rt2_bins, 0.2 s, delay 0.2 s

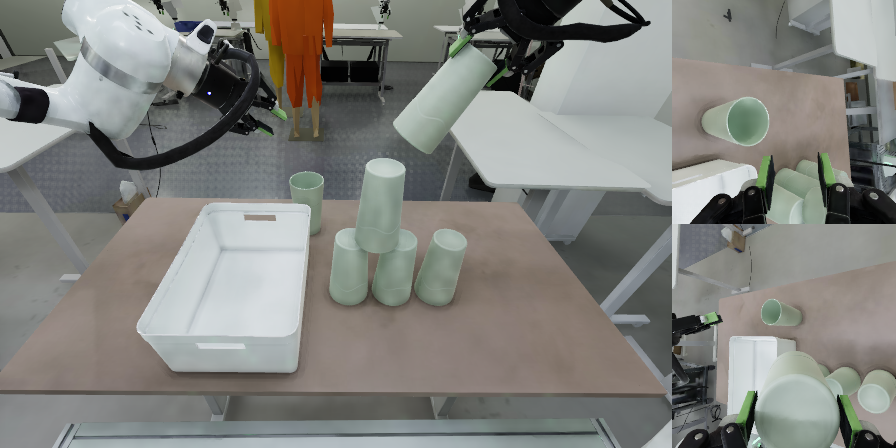R 462 -208 463, 35 49 -80, -1 -85 -52, 69. L 581 132 322, 33 -70 -63, -2 -67 74, 39. Camera -79 11 576, 78 -2 -63, -1 -100 2

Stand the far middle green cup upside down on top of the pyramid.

0 116 131 109 103 129 127 167 136 125 110 156 128 128 133
